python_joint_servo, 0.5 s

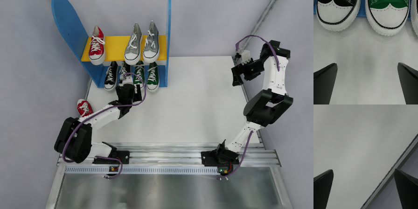R joints -23 113 115 -75 -22 -50, 398 -434 188, 39 23 -89, 50 -87 -1, 85. L joints -25 80 40 5 -26 -15, 365 208 102, 85 8 -52, 9 -100 0, 85. Camera -110 24 859, 47 3 -88, 0 -100 -3
right.servo_j([-0.408, 1.970, 2.015, -1.311, -0.379, -0.874])
right.gripper.move(0.085)
left.servo_j([-0.442, 1.399, 0.699, 0.088, -0.457, -0.269])
left.gripper.move(0.085)

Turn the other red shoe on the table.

right.gripper.move(0.086)
left.servo_j([0.083, 1.389, 1.034, -0.869, -0.114, -0.219])
left.gripper.move(0.086)
